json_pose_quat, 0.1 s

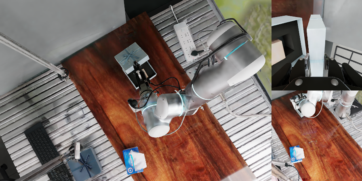R 363 -254 158, -17 -82 -55, 7 -57 82, 32. Camera 488 -27 1503, -4 -8 -100, -88 47 0
{"arm": {"position": [0.363, -0.254, 0.158], "rotation": [0.465, 0.880, -0.010, -0.091], "gripper": 0.032}}

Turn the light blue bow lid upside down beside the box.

{"arm": {"position": [0.365, -0.251, 0.171], "rotation": [0.465, 0.881, -0.010, -0.087], "gripper": 0.031}}
